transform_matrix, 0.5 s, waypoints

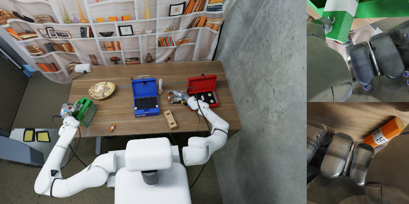R 596 -204 9, 3 50 -87, -100 5 0, 82, tips -66 -113 237, -66 -211 235, -27 -142 136, -6 -143 132, 16 -145 129. L 486 518 218, 59 -35 -73, 28 93 -23, 14, tips -46 157 224, -45 180 225, -21 153 127, 0 156 123, 20 157 118. Camera -143 -14 1345, 47 -3 -88, -8 -100 -1
right matrix: -0.045 -0.999 0.027 0.596 -0.864 0.052 0.500 -0.204 -0.501 -0.001 -0.865 0.009; gripper: 0.082; thumb: -0.066 -0.113 0.237; index: -0.066 -0.211 0.235; middle: -0.027 -0.142 0.136; ring: -0.006 -0.143 0.132; little: 0.016 -0.145 0.129
left matrix: -0.758 0.282 0.589 0.486 0.072 0.933 -0.354 0.518 -0.649 -0.226 -0.727 0.218; gripper: 0.014; thumb: -0.046 0.157 0.224; index: -0.045 0.180 0.225; middle: -0.021 0.153 0.127; ring: 0.000 0.156 0.123; little: 0.020 0.157 0.118

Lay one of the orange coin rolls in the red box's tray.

right matrix: -0.050 -0.998 0.029 0.596 -0.863 0.058 0.501 -0.204 -0.502 0.000 -0.865 0.009; gripper: 0.018; thumb: -0.062 -0.126 0.238; index: -0.062 -0.201 0.236; middle: -0.027 -0.142 0.137
left matrix: -0.758 0.282 0.588 0.486 0.072 0.933 -0.354 0.518 -0.648 -0.226 -0.727 0.218; gripper: 0.000; index: -0.045 0.181 0.225
